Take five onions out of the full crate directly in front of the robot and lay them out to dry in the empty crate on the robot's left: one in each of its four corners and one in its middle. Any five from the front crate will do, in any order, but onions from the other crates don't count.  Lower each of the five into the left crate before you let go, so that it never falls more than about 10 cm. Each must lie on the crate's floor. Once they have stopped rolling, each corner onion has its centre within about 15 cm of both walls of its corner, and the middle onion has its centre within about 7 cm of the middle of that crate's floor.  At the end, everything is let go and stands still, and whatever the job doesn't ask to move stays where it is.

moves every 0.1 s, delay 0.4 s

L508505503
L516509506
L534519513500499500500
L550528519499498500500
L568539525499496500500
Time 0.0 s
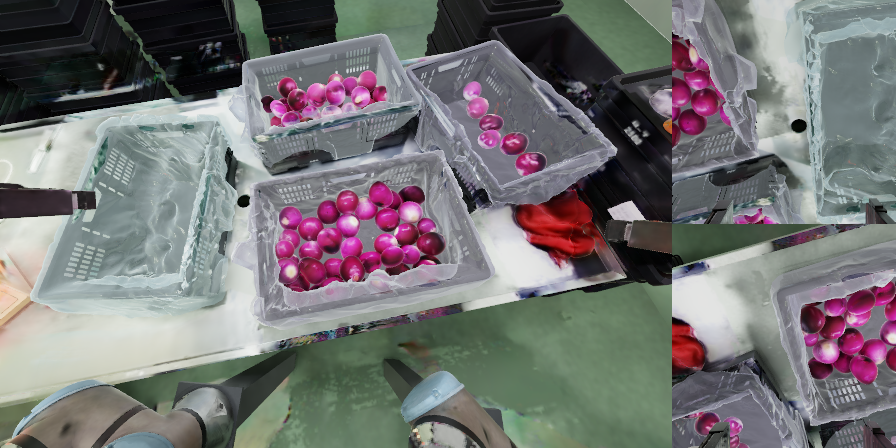C568 R590571276500588547400497507088 L410568288503588547400499508088

L582547530498494501500
L592553533497492501500
L598556535497490501500
L601558535496487501500
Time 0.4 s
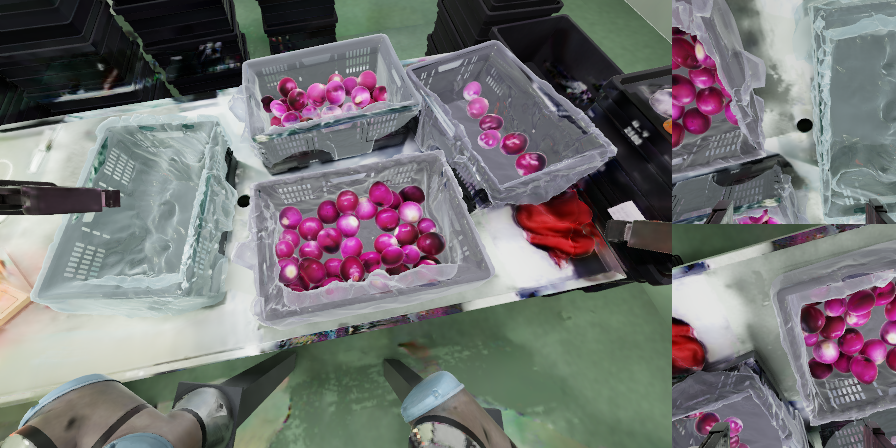C568 R590571276500588547400497507088 L418573292503588547400500507088

L602558535496486502500
L603559535496484502500
L603558536496484502500
L603558536495483502500
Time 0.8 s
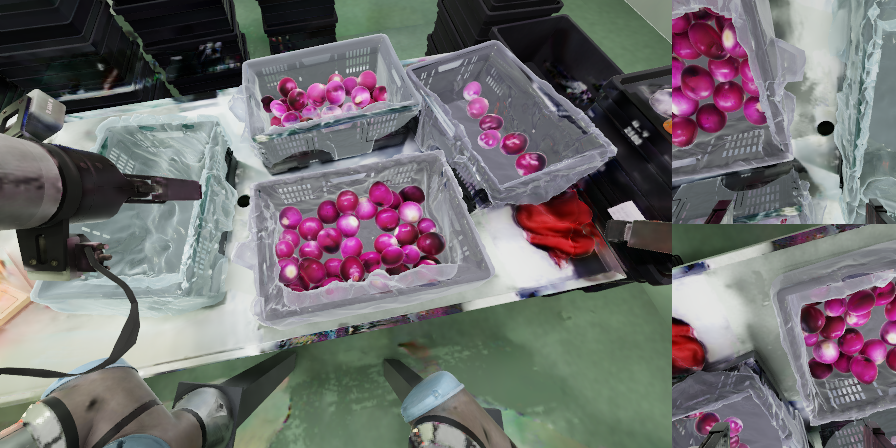C568 R590571276500588547400497507088 L440585300499589545400499500088

L603558536495483502500
L603559537495483502500
L603560537495483501500
L602561537496484501500
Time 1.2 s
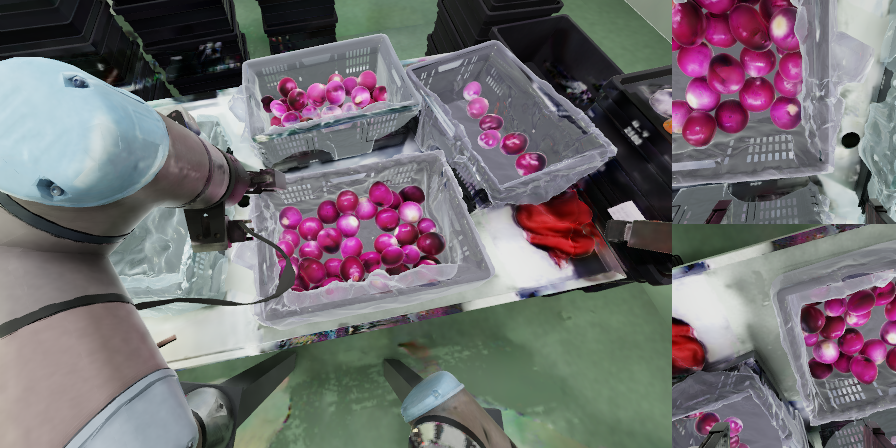C568 R590571276500588547400497507088 L465599309492591541401497487088

L602562537496485501500
L601563537496487501500
L600565537496488501500
L598567538497491501500
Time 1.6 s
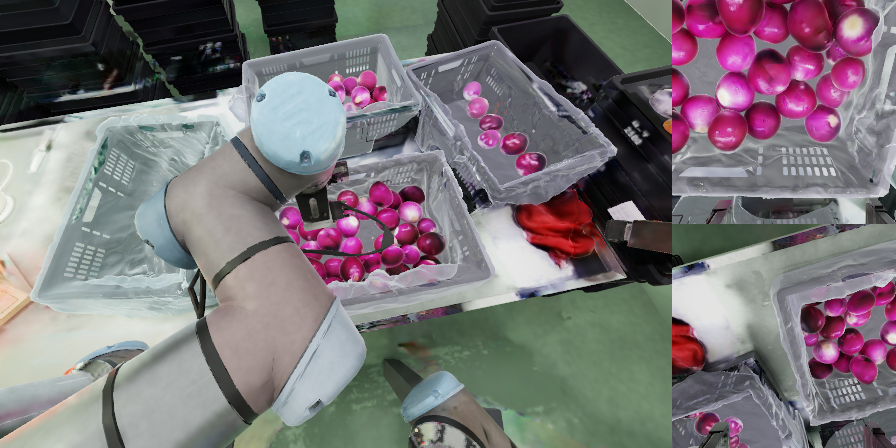C568 R590571276500588547400497507088 L489613318486592535404495474088

L597569539498493501500
L587571538499495501500
L577572536499497500500
L553565530
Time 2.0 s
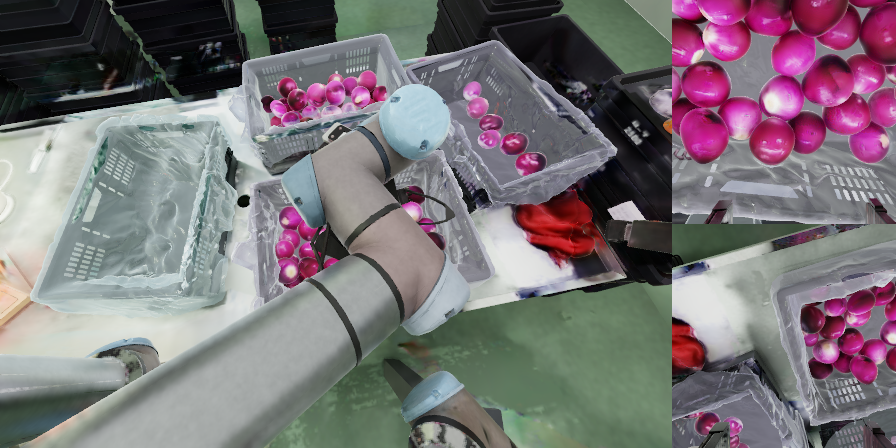C568 R590571276500588547400497507088 L513628327481593530407493464088

L532557524
L517541516
L507526510
L502515506
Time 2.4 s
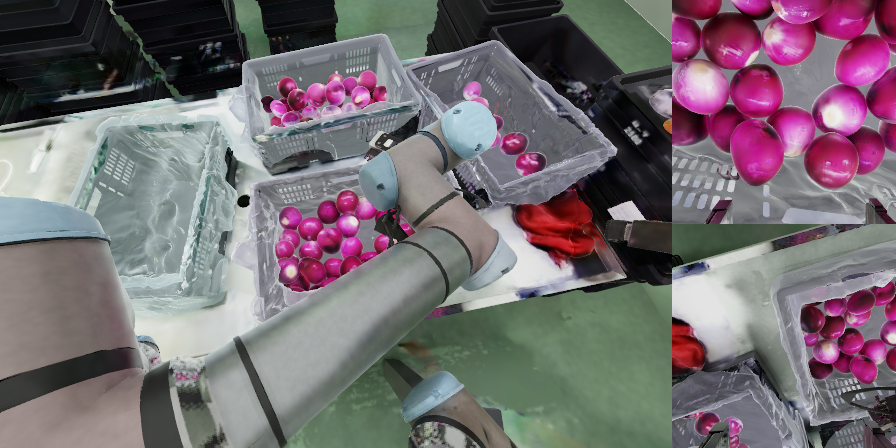C568 R590571276500588547400497507088 L533644336480594529409492460088

L501507503
L500504502
L500502501
hold
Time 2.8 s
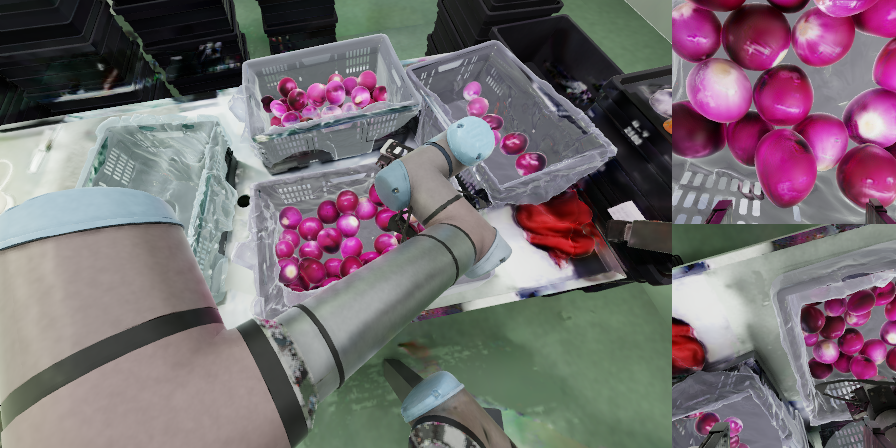C568 R590571276500588547400497507088 L537654340480594528409492460088

hold
hold
hold
hold
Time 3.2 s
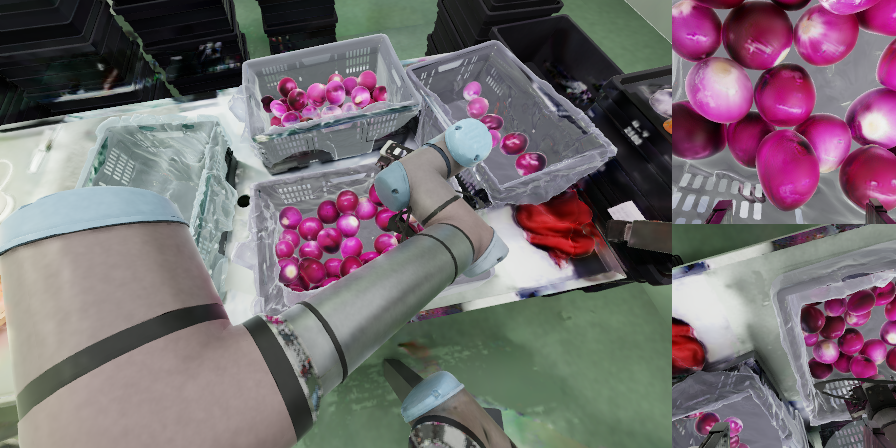C568 R590571276500588547400497507088 L537655340480594528409492460088

L499509503499499500500
L498518507498499499500
L495537513495497497500
L492552518493496495500
L490561519494496495500
L489565519495497496500
L490557515497498498500
L492549512
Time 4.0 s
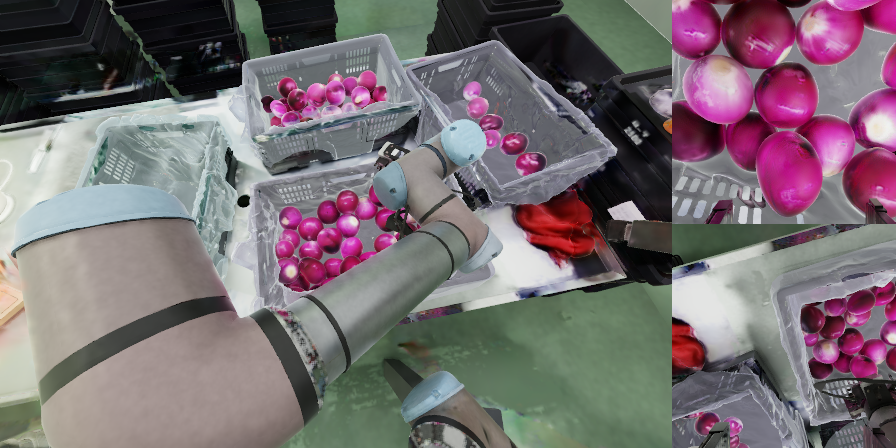C568 R590571276500588547400497507088 L536660342481595526409493459088

L492541509
L493535507
L495525504
L496516503
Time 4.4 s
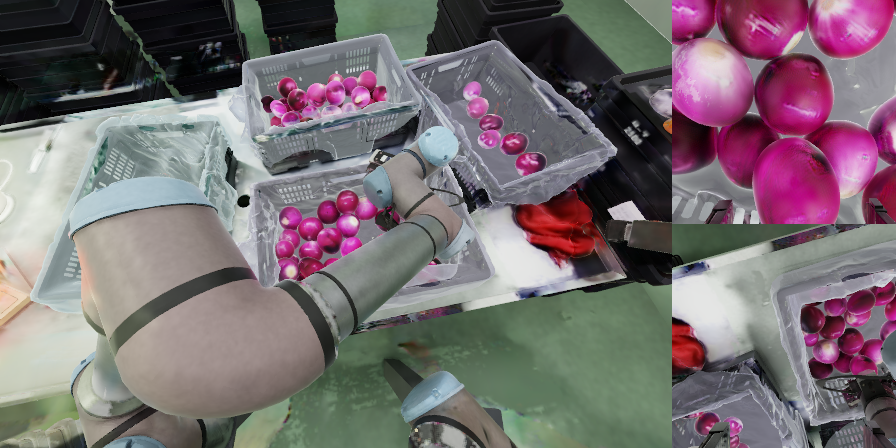C568 R590571276500588547400497507088 L534674347483596522410494457088

L498509501500500500460
L498505500500500500460
L499503500500500500460
L499502499
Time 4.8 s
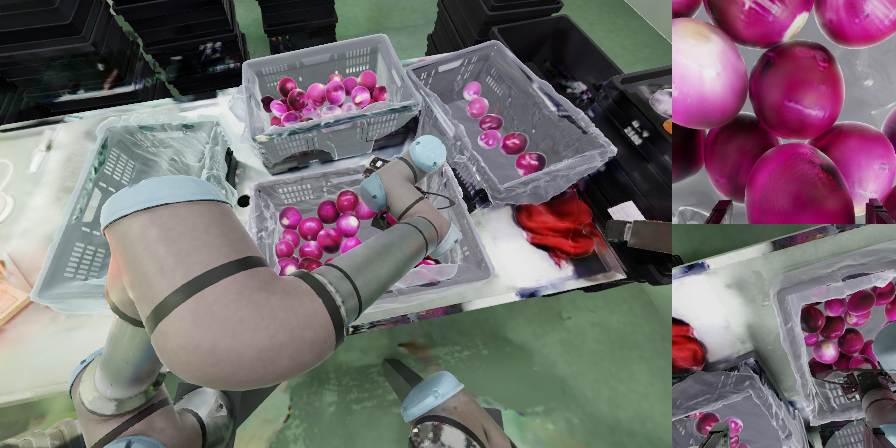C568 R590571276500588547400497507088 L533682348483596521410494456088

L500501499500500500460
L500501499500500500460
L500493498500500500460
L500485497
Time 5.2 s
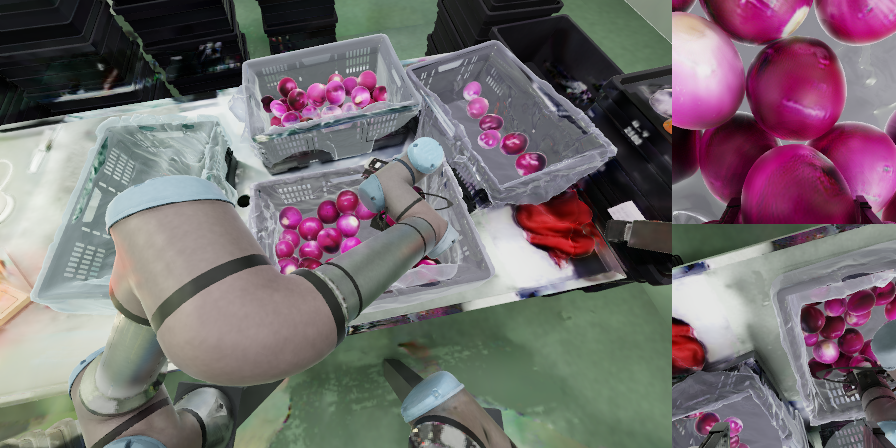C568 R590571276500588547400497507088 L533683349483596521410494456074

L500471494
L501457492
L503434488
L504418484
L490405484
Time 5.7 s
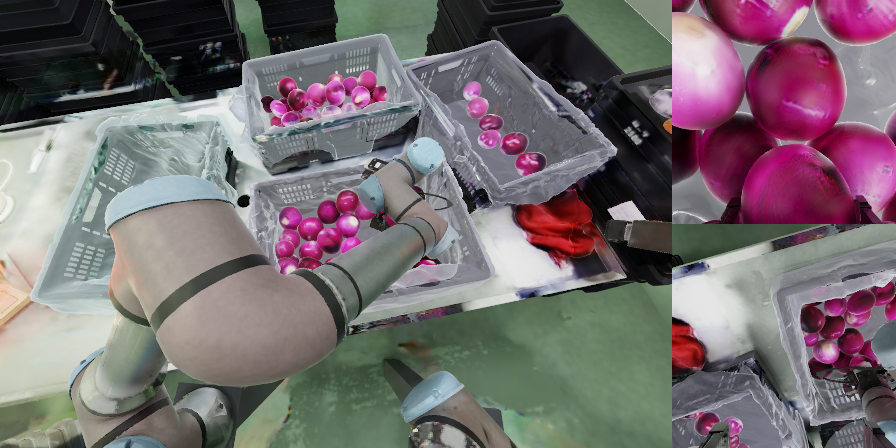C568 R590571276500588547400497507088 L532682348483596521410494456074

L476397485
L451404490
L429414495500499500490
L410431501500498499490
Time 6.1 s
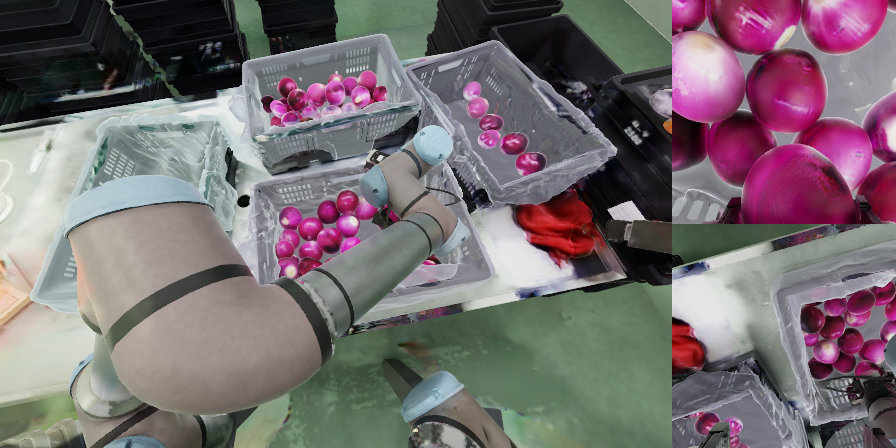C568 R590571276500588547400497507088 L533667345483596521410494456074

L398444505500497499490
L390458509500496499490
L385467512500496499490
L383476514501495499490
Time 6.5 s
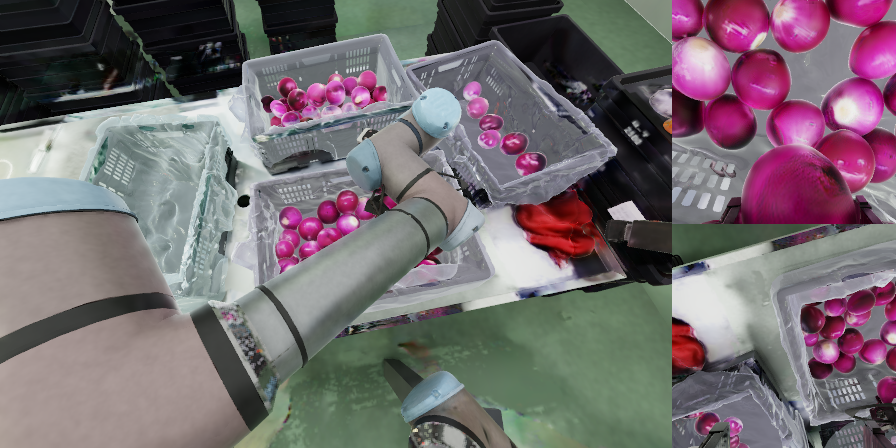C568 R590571276500588547400497507088 L521645343483596521410494456074

L381482515501494499490
L381488516501494499490
L380492517501493499490
L380494518501493499490
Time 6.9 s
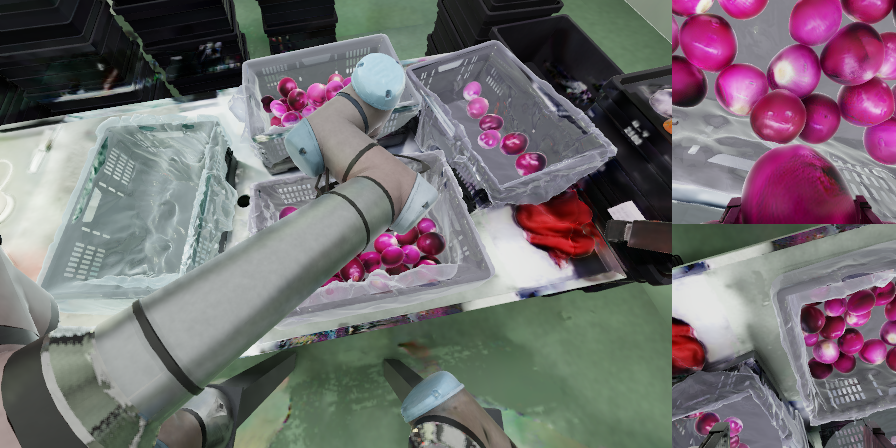C568 R590571276500588547400497507088 L494635346483596520412494453074

L380496518501493499490
L380497518501492498490
L380497518501492498490
L380497518501492498490
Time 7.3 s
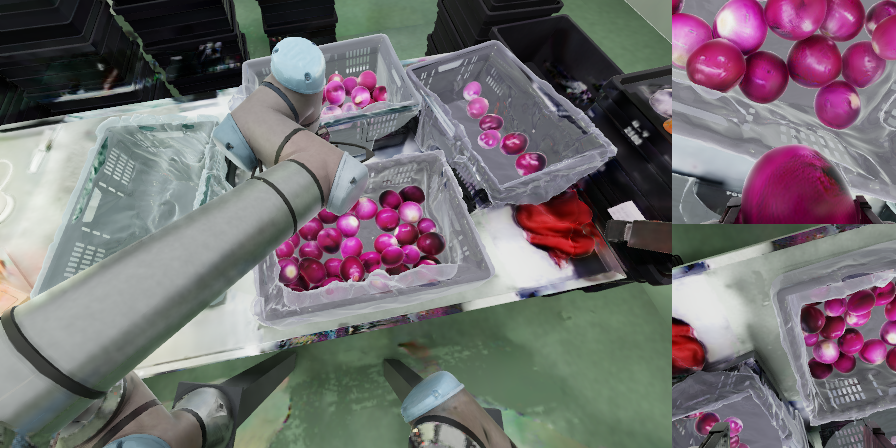C568 R590571276500588547400497507088 L466633350483596520414495449074

L380497518501492499490
L380497518500492499490
L380498518500492499490
L381501519500492499490
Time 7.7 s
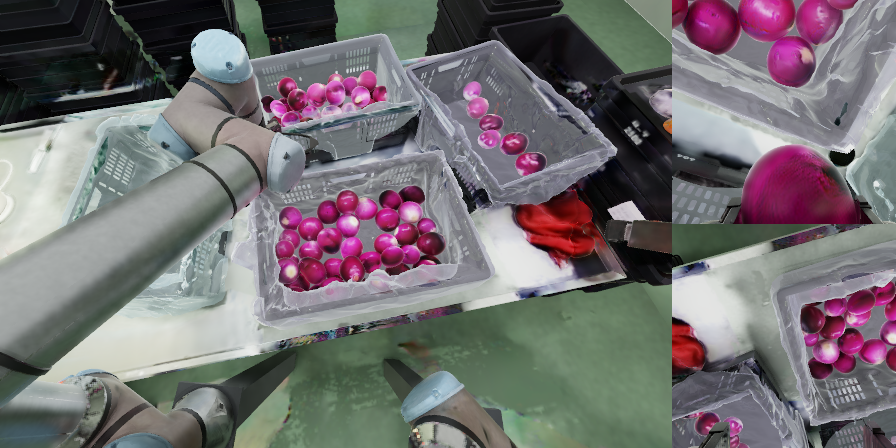C568 R590571276500588547400497507088 L437633354483597519418497443074

L381504520501492499490
L381509521501492499490
L382513521501493499490
L383521522501493499490
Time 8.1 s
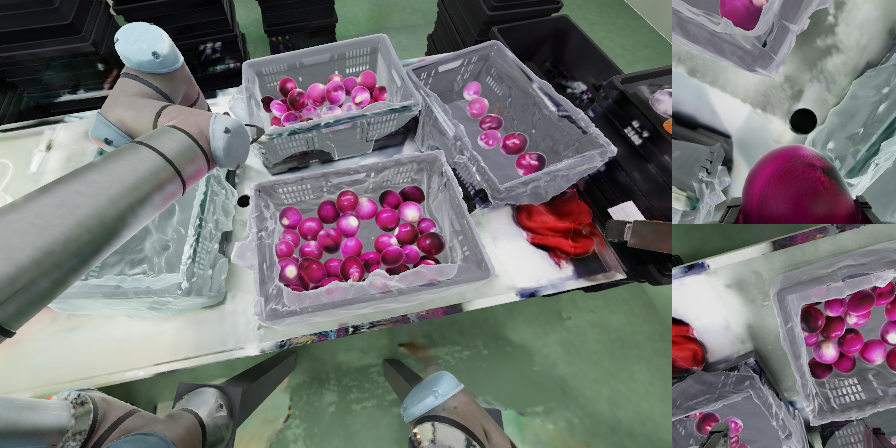C568 R590571276500588547400497507088 L408633359482597518422497438074

L385527522501494499490
L388537523501494499490
L391545524501495499490
L398557525500496499490
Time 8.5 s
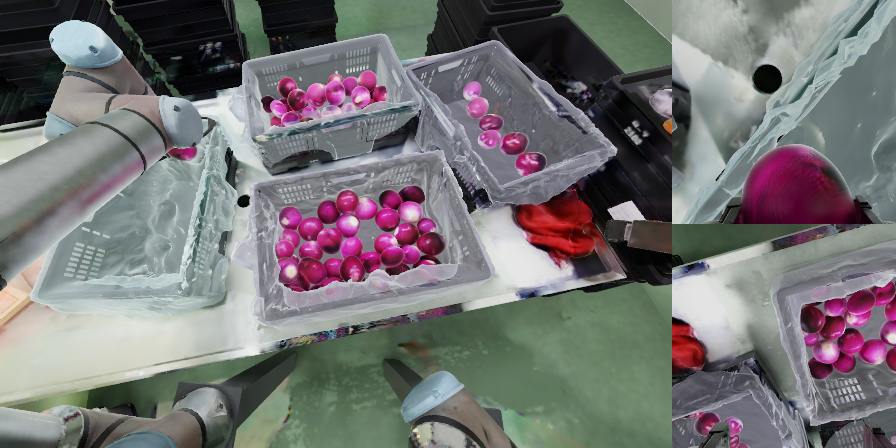C568 R590571276500588547400497507088 L380636364482597517426498433073

L404566525500496499490
L416578525500497499490
L426587525
L440595523
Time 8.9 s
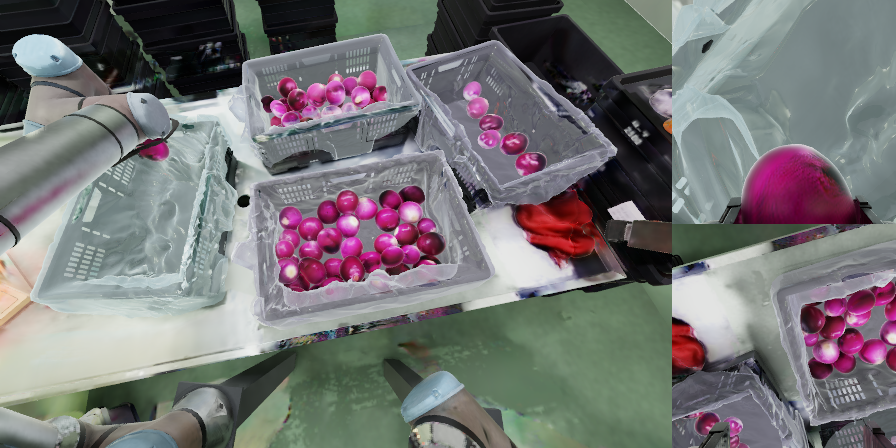C568 R590571276500588547400497507088 L354645369482597517429499430073

L451600522
L464592519
L474583516
L483565513
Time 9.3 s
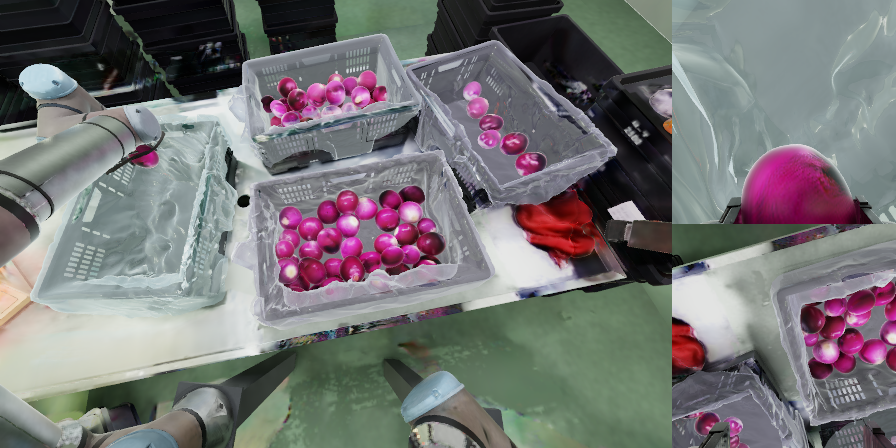C568 R590571276500588547400497507088 L334664375483597516431500428073

L488550510
L492538508
L494531506
L496521505
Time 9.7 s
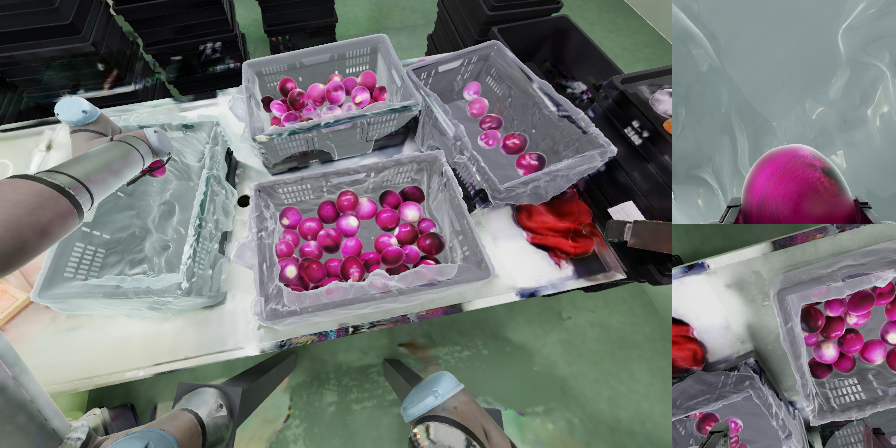C568 R590571276500588547400497507088 L325686379483597516431500428073

L497513503
L498506502500500500514
L499502502500500500514
L499500501500500500514
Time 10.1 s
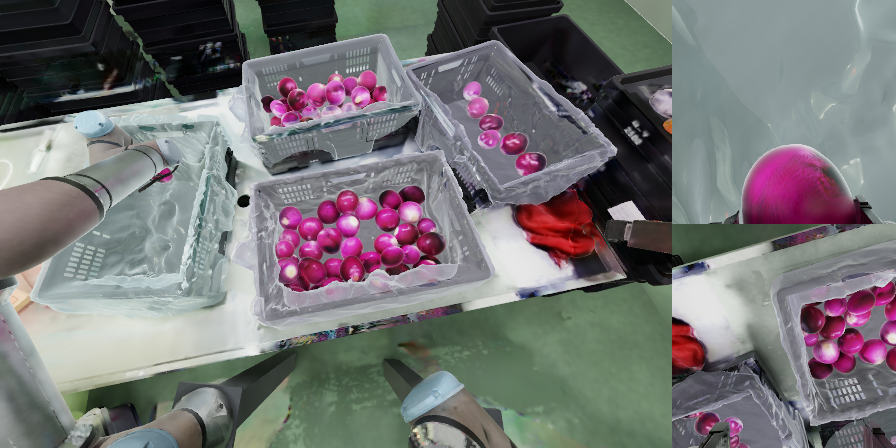C568 R590571276500588547400497507088 L324696381483597516431500428073

L499499501500500500514
L500499501500500500510
hold
hold
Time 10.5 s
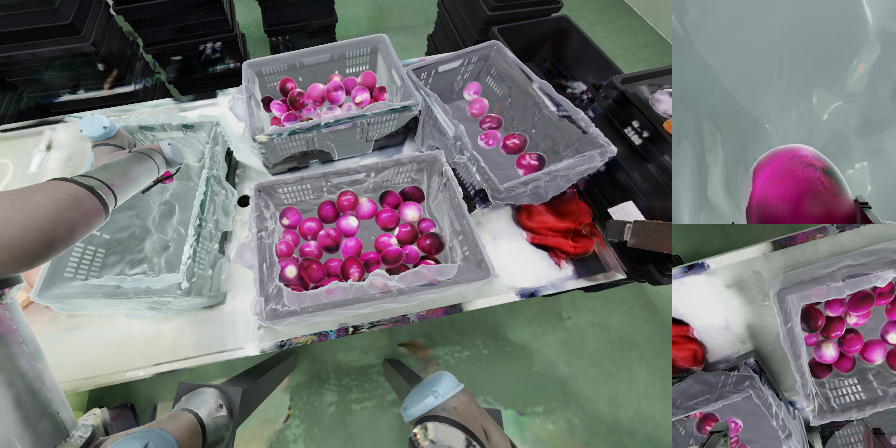C568 R590571276500588547400497507088 L323698381483597516431500428077

hold
hold
hold
L502491498
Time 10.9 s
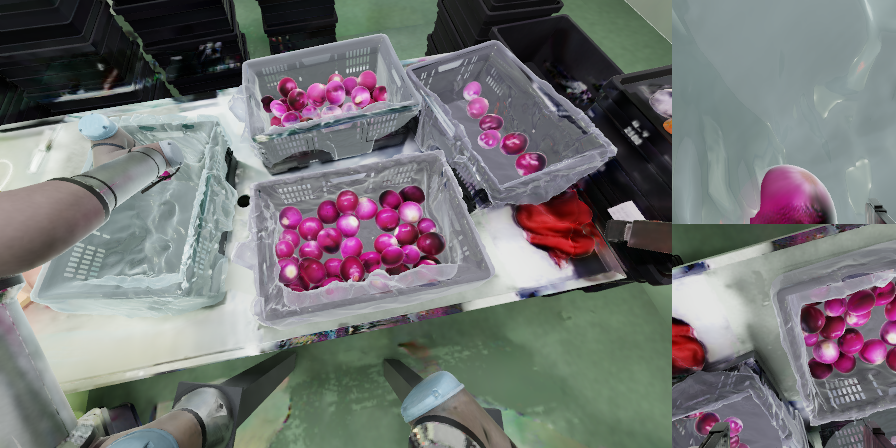C568 R590571276500588547400497507088 L323697382483597517431500428087

L503481496
L508460493
L512439490
L522420485
L530406481
L544400476501501501500
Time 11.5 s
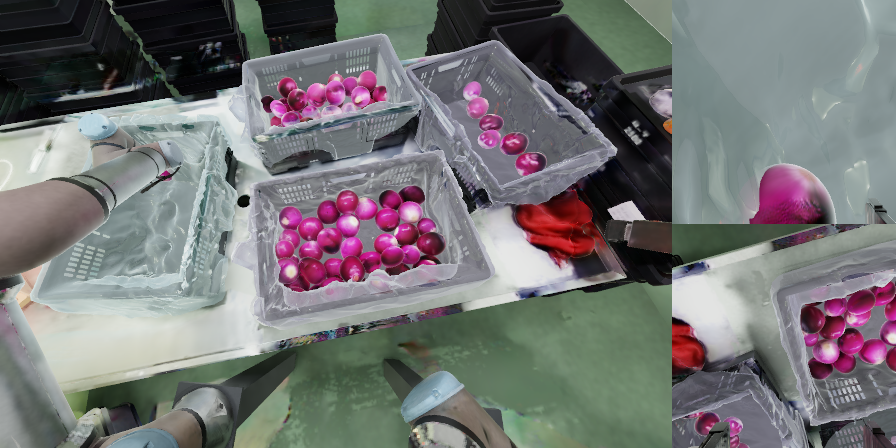C568 R590571276500588547400497507088 L323695381483597516431500428087

L555399473501502501500
L569407470501505500500
L580414468501507500500
L591426466501511500500
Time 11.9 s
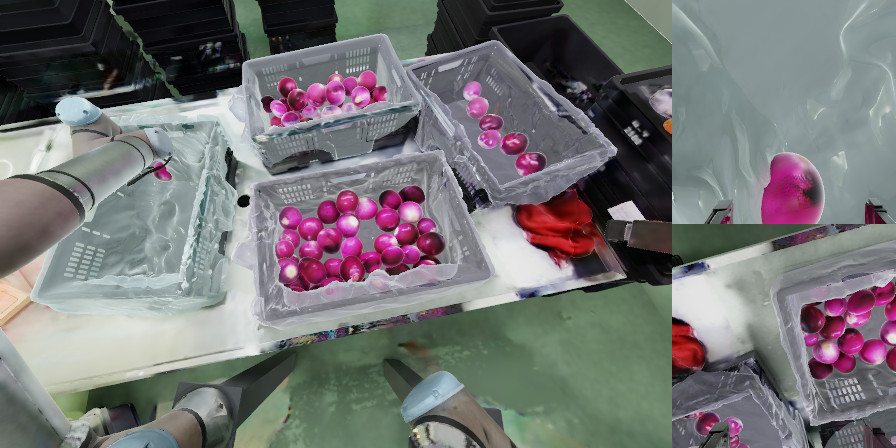C568 R590571276500588547400497507088 L329676378483597516431500428087

L599436466501513500500
L606448465501516500500
L610457466501518500500
L613467466501521500500
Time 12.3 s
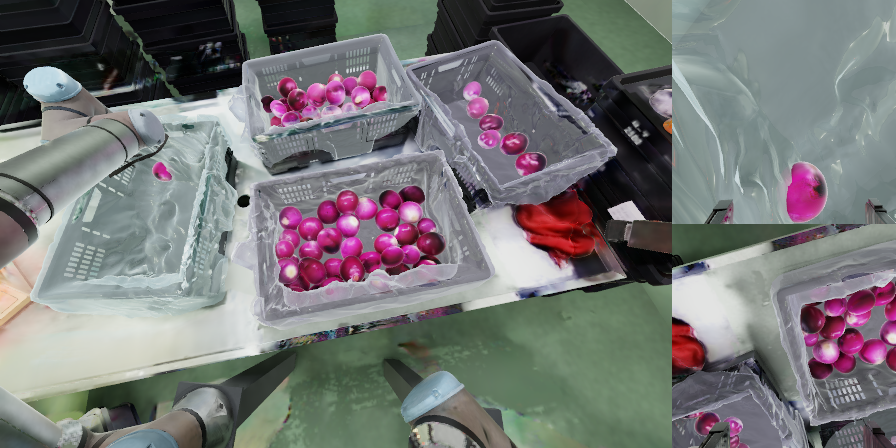C568 R590571276500588547400497507088 L346654371483597518428500431087

L616474466502522500500
L618481467502524500500
L619487468502525500500
L620492468502526500500
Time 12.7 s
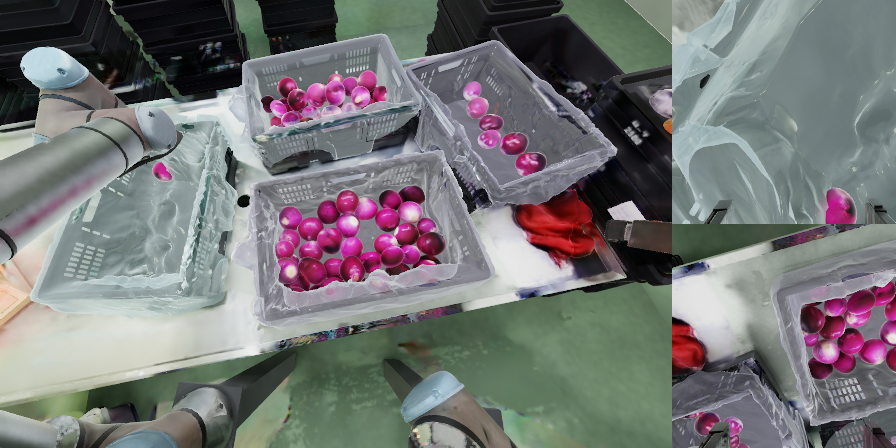C568 R590571276500588547400497507088 L371642363486597520419501441087

L620495468502526500500
L620497468502526500500
L620498468502526500500
L620499469502525500500
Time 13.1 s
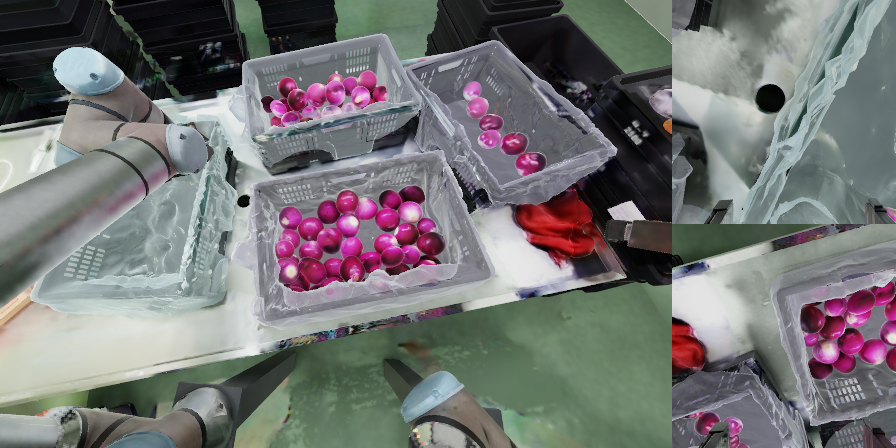C568 R590571276500588547400497507088 L400638356490597524409501458087

L620500469502524500500
L621502470502522500500
L621504470501520500500
L620506471501517500500
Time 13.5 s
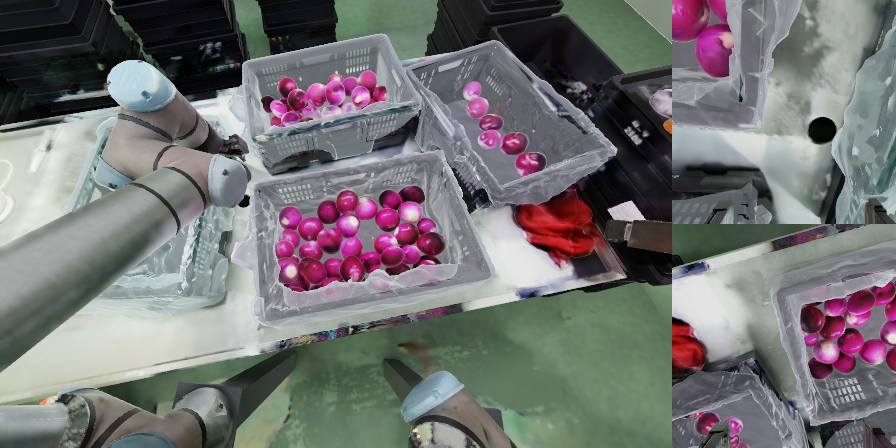C568 R590571276500588547400497507088 L429638349496596527402502479087

L620509471501515500500
L620515473501512500500
L620519476501509500500
L609530482501506500500
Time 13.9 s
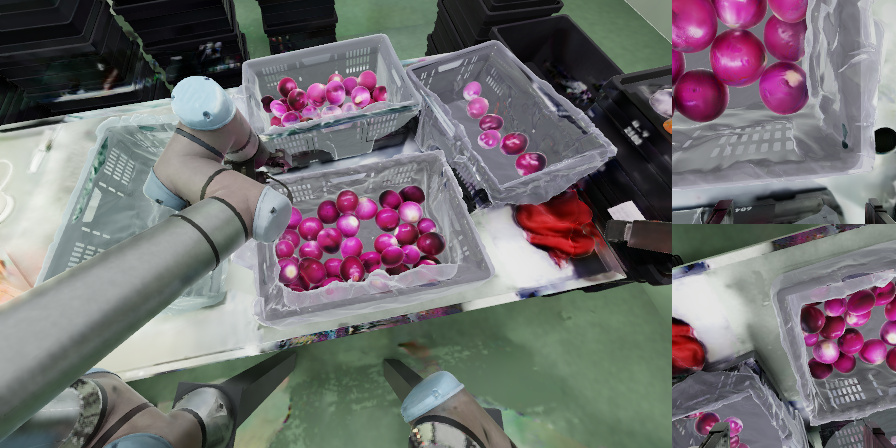C568 R590571276500588547400497507088 L458638342501596529400502497087

L598540488500503500500
L570544496
L547544502
L526533504
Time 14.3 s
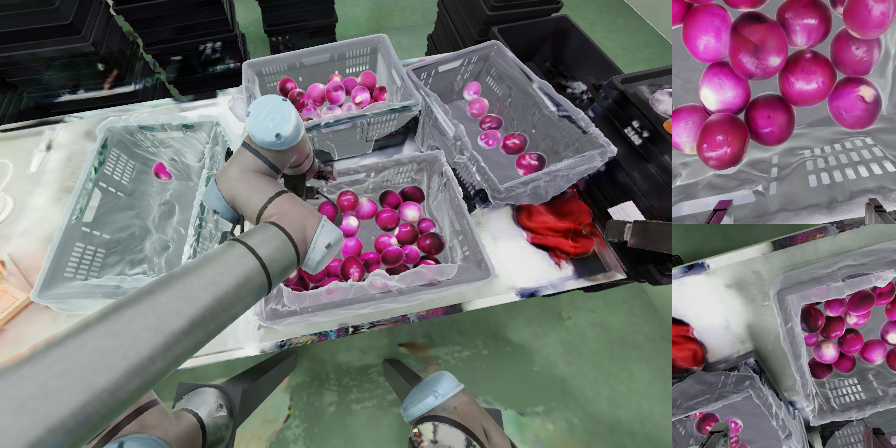C568 R590571276500588547400497507088 L486642336503596529400502506087

L513522503
L506512502
L503506501
L502503501
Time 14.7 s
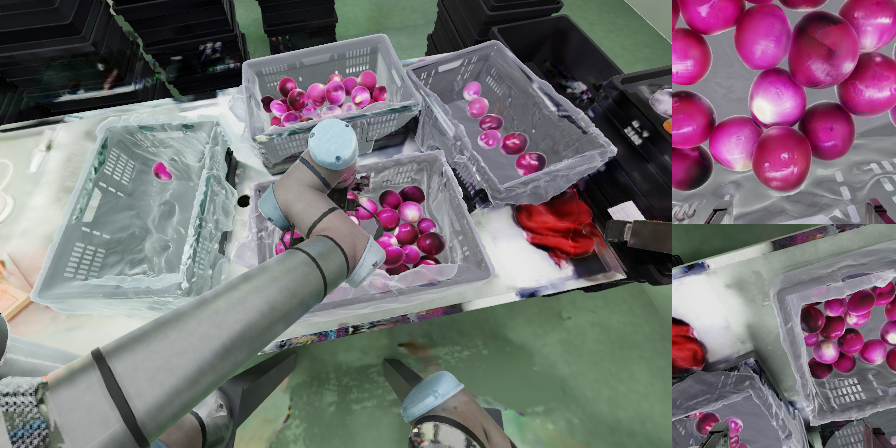C568 R590571276500588547400497507088 L502652336504596528400501508087

hold
hold
hold
hold
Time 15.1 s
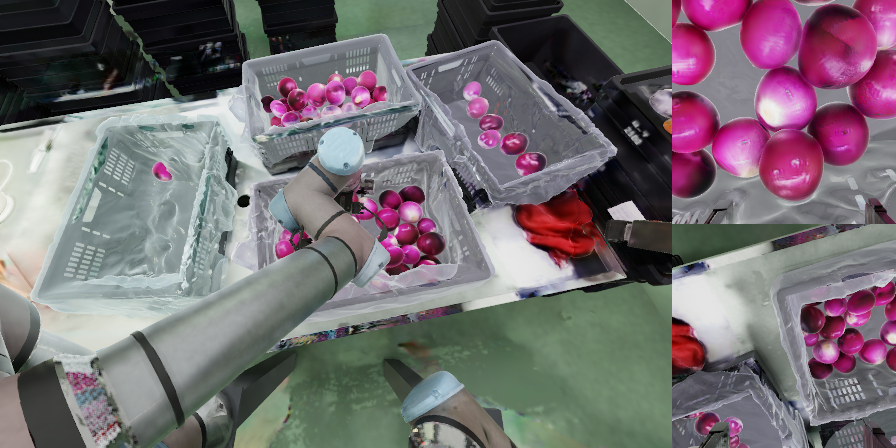C568 R590571276500588547400497507088 L504655336504596528400501508087

hold
L500509502
L501519505501501500500
L501538510
L501554514502502501500
L501563517
L501567519
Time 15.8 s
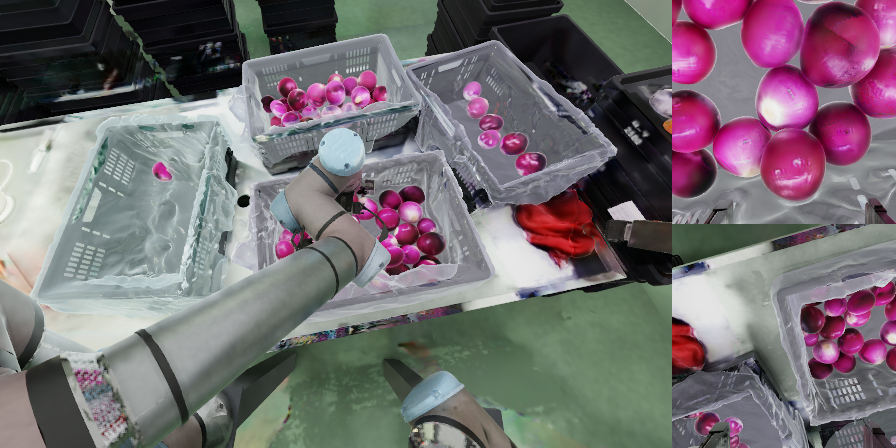C568 R590571276500588547400497507088 L504656337504596529400502508087

L500559517
L501549515
L500540512
L500533510
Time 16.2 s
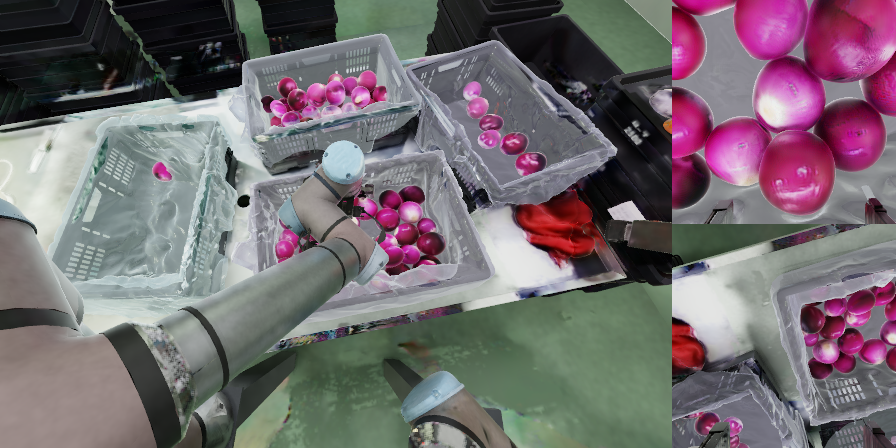C568 R590571276500588547400497507088 L505669340504595530400501509087

L500524507
L499515505
L499509503500500500460
L499504501500500500460
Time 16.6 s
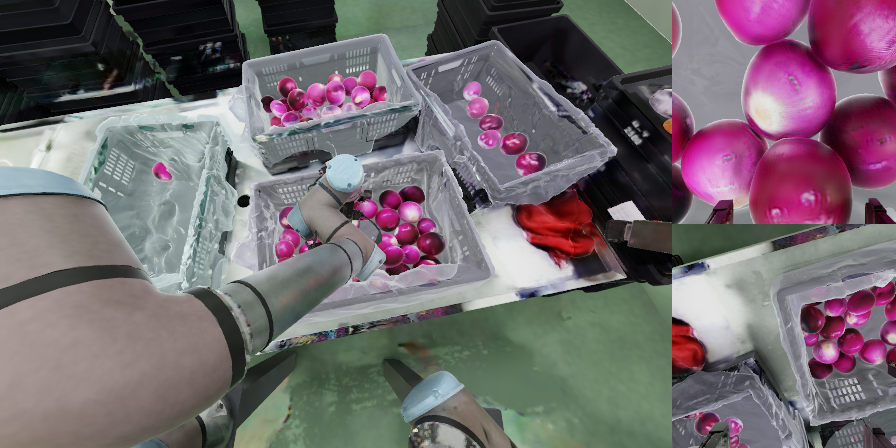C568 R590571276500588547400497507088 L505681343504595530400501509087

L499502501500500500460
hold
L499501500500500500460
L499501500500500500460
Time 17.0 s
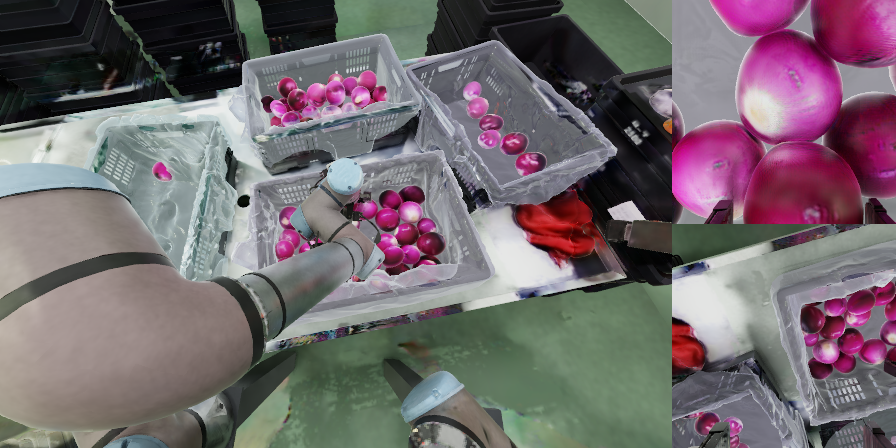C568 R590571276500588547400497507088 L505684345504595530400501509087

L499492499500500500460
L499484497
L499469494
L499454491
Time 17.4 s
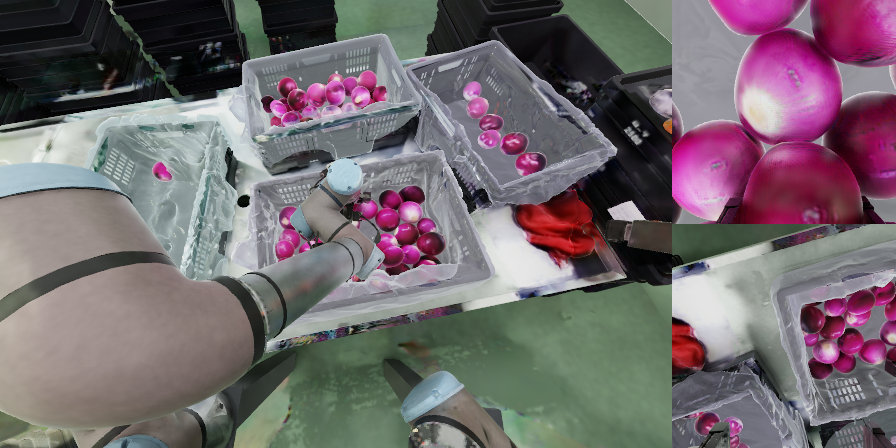C568 R590571276500588547400497507088 L505684345504595531400501509076

L496434484
L492417478
L478405476
L466397476500501500490
L445401482500503500490
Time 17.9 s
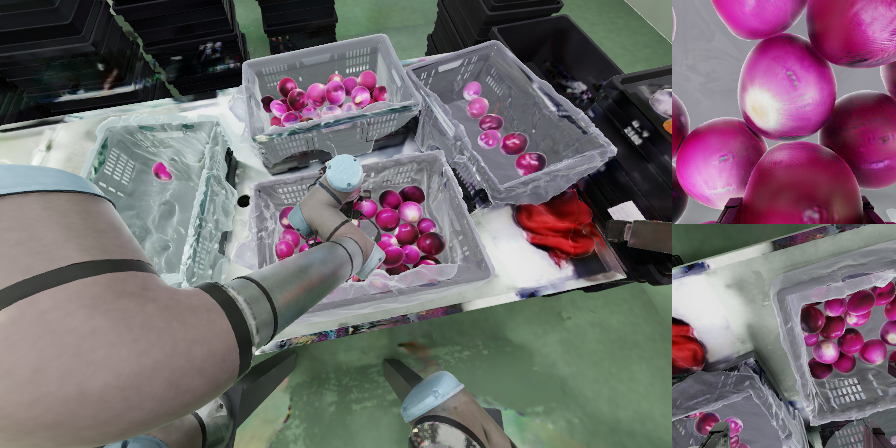C568 R590571276500588547400497507088 L505677343504595530400501509076

L428407489500505500490
L412421498499507499490
L400433505499509499490
L392448512499512499490
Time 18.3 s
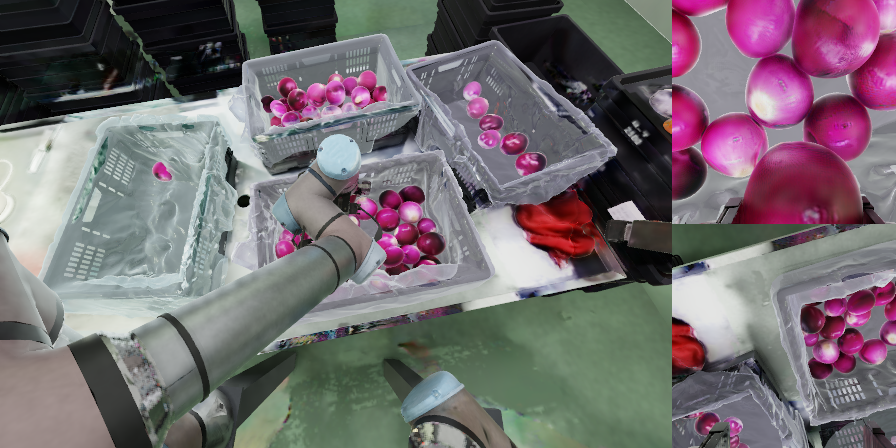C568 R590571276500588547400497507088 L500654338504595530400501510076

L387459517499513499490
L384469521500515499490
L382477524500517499490
L381484527500518499490
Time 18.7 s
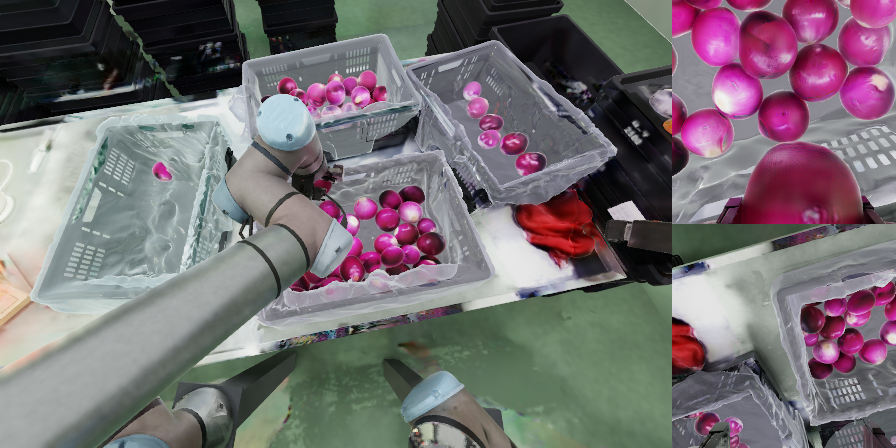C568 R590571276500588547400497507088 L479636338506595529401501516076

L381488529500519498490
L381492531500519498490
L380498532499520498490
L381503533499520498490
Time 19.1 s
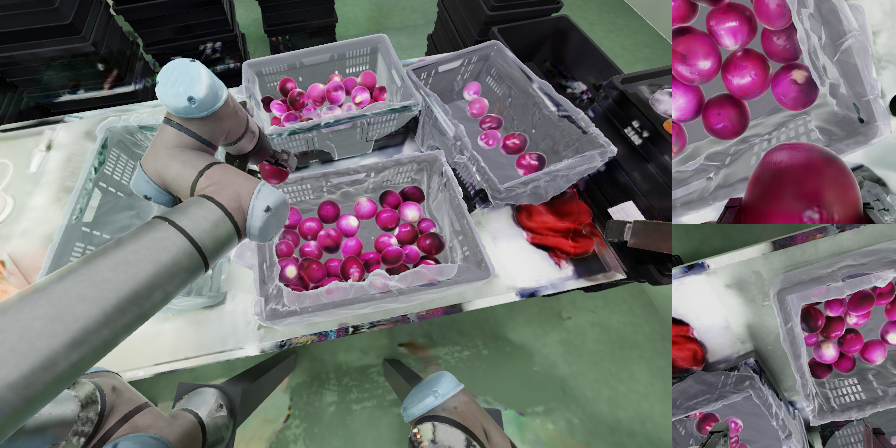C568 R590571276500588547400497507088 L451629344510596528404502528076

L381507534500520498490
L383515536500519498490
L384521537500518499490
L389534539500517499490
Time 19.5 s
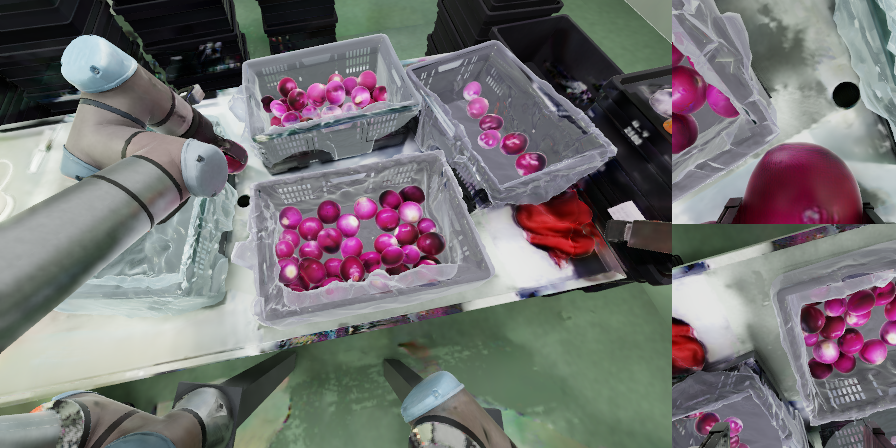C568 R590571276500588547400497507088 L423628352516595525410504544076

L394544540500516499490
L407561541500514499490
L418575542499512499490
L438590540499510499490
